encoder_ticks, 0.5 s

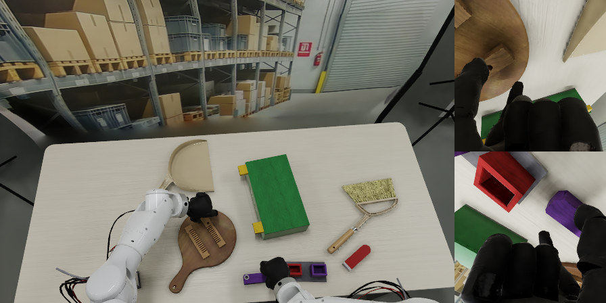R joints -62 -38 1 -120 -67 46 29, 295 -111 45, 1 24 -97, -100 -5 -2, 45, tips 3 -108 207, 10 -165 201, -3 -123 128, 10 -123 116, 29 -121 107. L joints 33 -59 -12 -50 79 -48 23, 524 122 62, -19 -7 -98, 51 -86 -4, 45, tips -14 116 224, -10 169 207, -14 122 126, 0 125 114, 14 123 106. Camera 61 51 1369, 49 -2 -87, -7 -100 -1
1347,1620,2062,678,1285,2568,2376,45,3,-108,207,10,-165,201,-3,-123,128,10,-123,116,29,-121,107,2425,1372,1912,1480,2942,1502,2314,45,-14,116,224,-10,169,207,-14,122,126,0,125,114,14,123,106

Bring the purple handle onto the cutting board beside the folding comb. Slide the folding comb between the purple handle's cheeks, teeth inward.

1316,1619,2091,679,1279,2562,2387,48,4,-108,207,10,-165,201,-3,-123,128,10,-123,116,29,-121,107,2411,1364,1957,1499,2955,1507,2368,48,-14,116,224,-10,169,207,-14,122,126,0,125,114,14,123,106
